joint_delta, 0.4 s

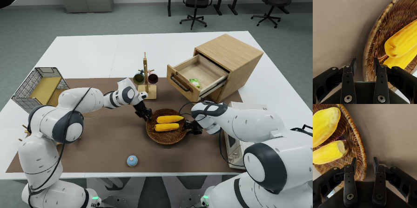R joints 18 -9 -9 -157 56 144 -16, 388 -241 29, 7 52 -85, -32 -80 -51, 40. L joints -14 27 -18 -107 -29 122 13, 488 12 30, -32 -43 -84, -31 -80 52, 40. Camera -103 -59 961, 62 1 -79, -1 -100 -2

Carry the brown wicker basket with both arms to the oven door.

R482460499494450475538501 L510477502505503470496499
